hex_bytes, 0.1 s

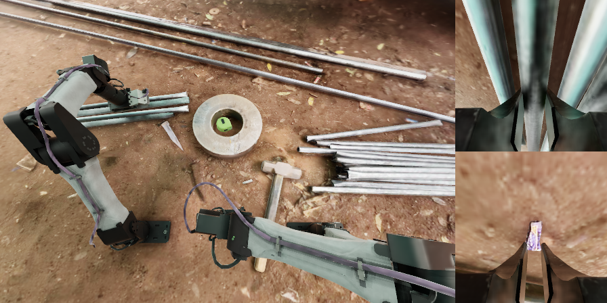R 35 598 -49, -12 99 0, -5 -1 100, 16. L -476 588 420, -1 97 25, 16 25 -95, 23. Camera 612, 0 94 33, 100 0 0

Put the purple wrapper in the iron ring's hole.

82282670F82681C83EFE8800800800800800800FFF
